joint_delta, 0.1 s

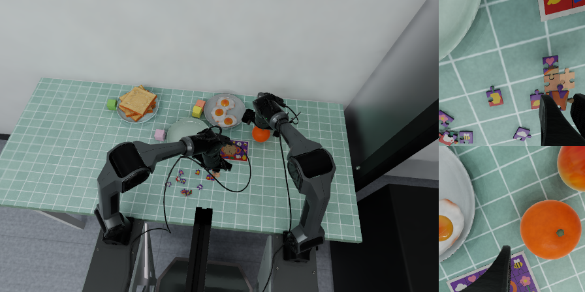R joints 24 112 -87 -13 60 53, 404 -168 101, 23 -10 -97, -40 -92 0, 99. L joints -52 111 -76 -1 56 -36, 236 8 50, 2 -1 -100, -26 -97 0, 20. Camera -153 -37 979, 46 3 -89, 9 -100 2

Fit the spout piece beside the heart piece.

R500500500500500500501 L499525490493491419498
